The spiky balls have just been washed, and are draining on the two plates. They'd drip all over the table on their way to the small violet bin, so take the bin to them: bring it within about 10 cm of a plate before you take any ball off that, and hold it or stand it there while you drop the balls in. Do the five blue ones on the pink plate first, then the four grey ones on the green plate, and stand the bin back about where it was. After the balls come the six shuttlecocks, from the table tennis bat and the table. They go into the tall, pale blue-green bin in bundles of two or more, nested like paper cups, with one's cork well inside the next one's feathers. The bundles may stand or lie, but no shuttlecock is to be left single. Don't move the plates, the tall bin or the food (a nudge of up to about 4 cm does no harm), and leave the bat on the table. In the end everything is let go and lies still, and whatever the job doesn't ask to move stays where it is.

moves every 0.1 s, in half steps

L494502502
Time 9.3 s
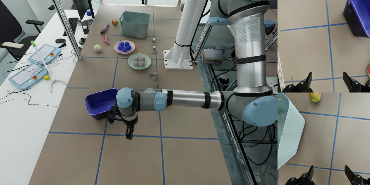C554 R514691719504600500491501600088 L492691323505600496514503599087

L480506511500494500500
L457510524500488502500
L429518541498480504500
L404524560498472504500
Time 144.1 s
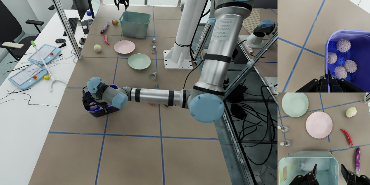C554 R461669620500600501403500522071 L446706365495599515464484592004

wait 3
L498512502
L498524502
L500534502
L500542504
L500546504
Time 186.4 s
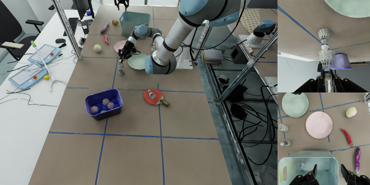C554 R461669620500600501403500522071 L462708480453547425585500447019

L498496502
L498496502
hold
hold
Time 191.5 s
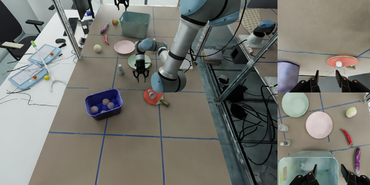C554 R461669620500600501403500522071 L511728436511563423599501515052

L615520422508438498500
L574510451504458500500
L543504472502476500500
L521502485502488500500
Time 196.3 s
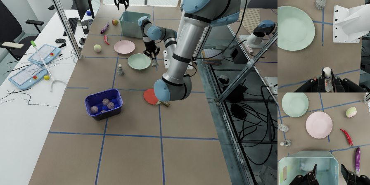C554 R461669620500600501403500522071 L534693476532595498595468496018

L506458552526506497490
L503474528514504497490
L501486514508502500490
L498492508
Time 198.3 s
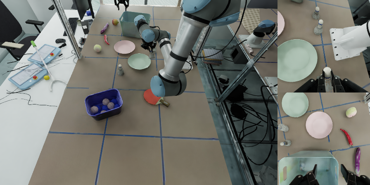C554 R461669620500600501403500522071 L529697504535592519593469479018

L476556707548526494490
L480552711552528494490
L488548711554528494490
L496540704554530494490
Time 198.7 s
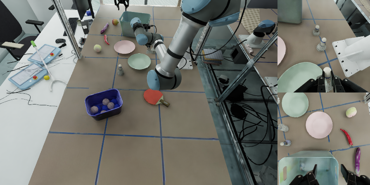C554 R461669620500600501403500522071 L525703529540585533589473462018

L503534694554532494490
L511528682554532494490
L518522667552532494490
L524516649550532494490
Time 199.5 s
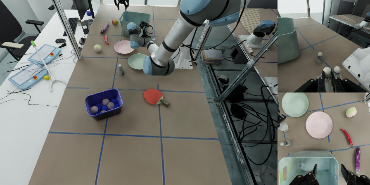C554 R461669620500600501403500522071 L529708565554565553574491434018

L530498563530522497490
L528498547526518497490
L521498533518512497490
L517498521512508500490
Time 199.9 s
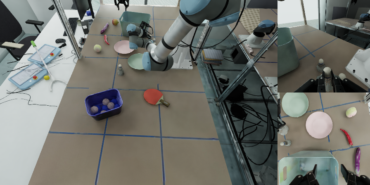C554 R461669620500600501403500522071 L531708571559559555569498428018

L511498514506504500490
L508498508
L506500506
L506500504
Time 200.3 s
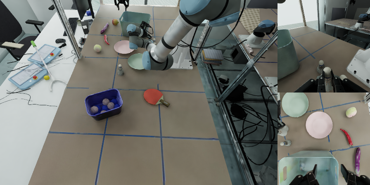C554 R461669620500600501403500522071 L532708572560558556568500427018

L504500504
hold
hold
hold
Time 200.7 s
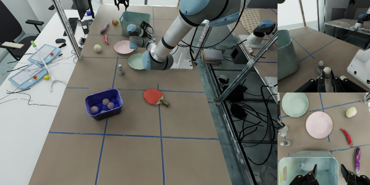C554 R461669620500600501403500522071 L533708573560558556568500427018

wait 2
L506502508
L513502520
L519502527
L523502535
L525504539
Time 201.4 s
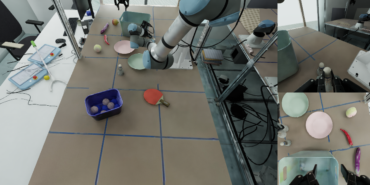C554 R461669620500600501403500522071 L535708576560558556568500427018

L526504541
L526504541
L526504541
L521502531
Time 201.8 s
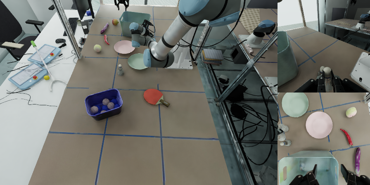C554 R461669620500600501403500522071 L538708581560558556568500427018

L521504531
L521504531
L523506535
L523508537
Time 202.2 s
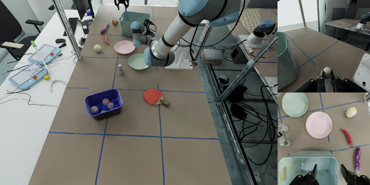C554 R461669620500600501403500522071 L540709584560558556568500427018

L525508539
L526508541
L528508541
L526506541
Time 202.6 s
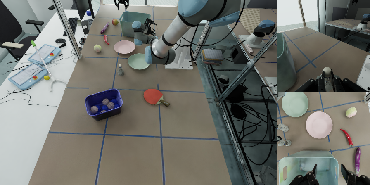C554 R461669620500600501403500522071 L544710589560558556568500427018

L519516531
L513526522
L508536512
L504544508
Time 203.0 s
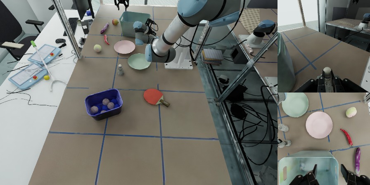C554 R461669620500600501403500522071 L545713592560558556568500427018

L504546504
L502548504
L502548502
L502548502
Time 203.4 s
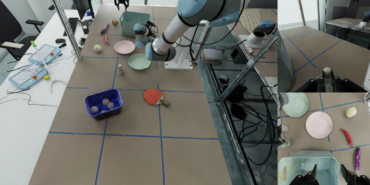C554 R461669620500600501403500522071 L546718593560558556568500427018

L502536502
L502526502
L500516500
L500508500500500500534
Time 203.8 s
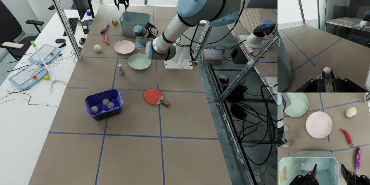C554 R461669620500600501403500522071 L546722593560558556568500427018

L500506500500500500534
L500504500500500500534
L500504500500500500534
L490484490500500500526
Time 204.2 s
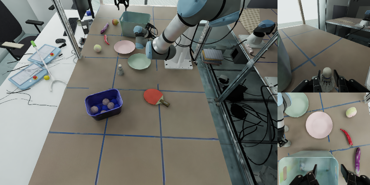C554 R461669620500600501403500522071 L546723593560558556568500427047

L477464481500500500511
L467446469
L456438460
L465450465
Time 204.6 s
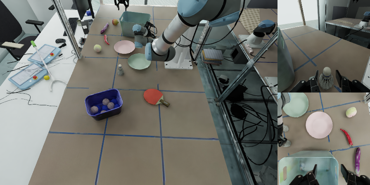C554 R461669620500600501403500522071 L543717590560558556568500427052

L475464475
L483480483
L490490488
L492496492
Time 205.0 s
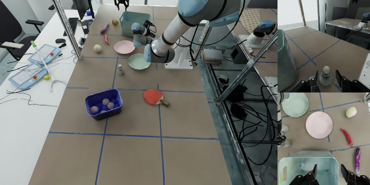C554 R461669620500600501403500522071 L541714588560558556568500427052

L494498494
L496500496
L498502498
L498502498
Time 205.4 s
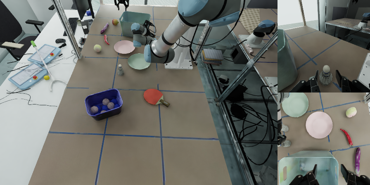C554 R461669620500600501403500522071 L540714588560558556568500427052

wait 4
L494502496
L473506479496496502500
L440512452488488504500
L401520416480480509500
L361524375472472511500
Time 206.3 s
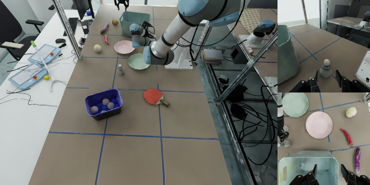C554 R461669620500600501403500522071 L534715583557561555571498430052

L328524332465464515500
L302518287457456516500
L343510324464464513500
L336498290460458514500
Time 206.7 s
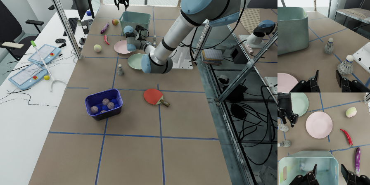C554 R461669620500600501403500522071 L513718561544573553581492442052

L333484252457454516500
L368484295466462513500
L363468251461456515500
L405472313470466511500
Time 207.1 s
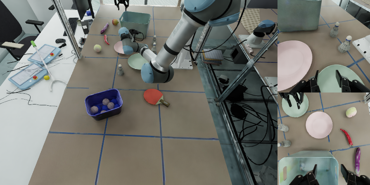C554 R461669620500600501403500522071 L495717534531583547591490459052

L399454264464458511500
L403434215456450514500
L425442263464460511500
L435420220460452512500
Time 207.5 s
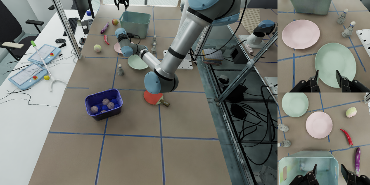C554 R461669620500600501403500522071 L483710501517592536597490480052

L460438293470464507500
L473418253466458509500
L490398222462452509500
L497414274468460507500
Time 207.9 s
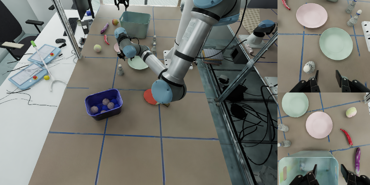C554 R461669620500600501403500522071 L479702475510596527600491496052

L517398251466456507500
L539390248464454505500
L537410302472464505500
L552402298472462505500
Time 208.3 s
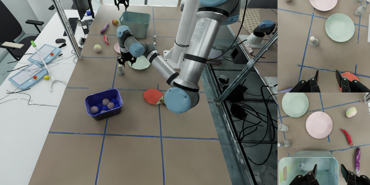C554 R461669620500600501403500522071 L482690447503599514599494515052

L563402309472464503500
L571404319474464503500
L570412341476468503500
L558432380482476503500
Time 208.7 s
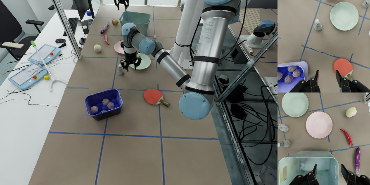C554 R461669620500600501403500522071 L489679425501600504596498529052

L541454422488484502500
L524474455494490500500
L513486477496494500500
L508492490
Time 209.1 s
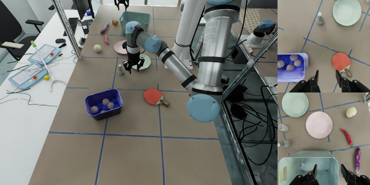C554 R461669620500600501403500522071 L493675418500600500594500535052

L504496496
L502496500
hold
hold
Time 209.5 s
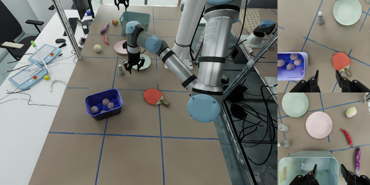C554 R461669620500600501403500522071 L493674417500600500594500535052

hold
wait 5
R508502498
R532506487504504504500
R565510474510508510500
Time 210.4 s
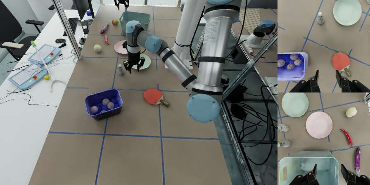C554 R462670619500600501403499523071 L493674418500600500594500535052

R605514460517514515500
R640508451521518523500
R666496448519522531500
R680478451515526539500
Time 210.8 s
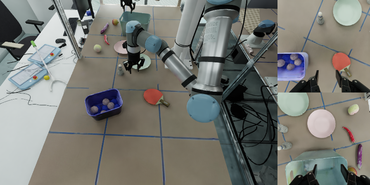C554 R477671614491599510405489529071 L493674418500600500594500535052

R681460459508528544500
R671442470500528546500
R651432480494526544500
R624432489489524538500
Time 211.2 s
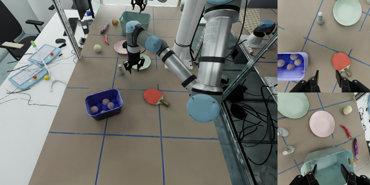C554 R498665609475596514412471539071 L493674418500600500594500535052

R590442495489518528500
R558460500491512518500
R532476501494506510500
R518488501498504506500
